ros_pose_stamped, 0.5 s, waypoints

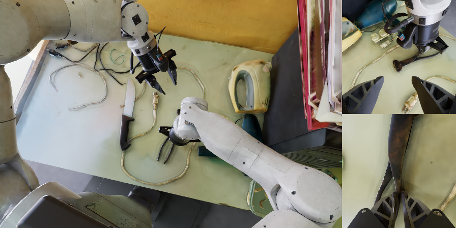R 279 -31 16, -17 13 -98, 21 -96 -16, 7. L 424 60 158, -24 -54 -81, -91 41 0, 45. Camera 174 -69 842, 24 11 -97, 42 -91 0
right_pose: {position: {x: 0.2794, y: -0.0308, z: 0.0159}, orientation: {x: -0.988, y: -0.113, z: 0.080, w: 0.074}}
right_gripper: {position: 0.0070}
left_pose: {position: {x: 0.4242, y: 0.0603, z: 0.1581}, orientation: {x: 0.516, y: -0.798, z: 0.169, w: 0.260}}
left_gripper: {position: 0.0454}

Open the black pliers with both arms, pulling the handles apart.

right_pose: {position: {x: 0.2834, y: -0.0350, z: 0.0167}, orientation: {x: -0.989, y: -0.097, z: 0.079, w: 0.075}}
right_gripper: {position: 0.0000}
left_pose: {position: {x: 0.4241, y: 0.0603, z: 0.1582}, orientation: {x: 0.516, y: -0.798, z: 0.170, w: 0.260}}
left_gripper: {position: 0.0459}
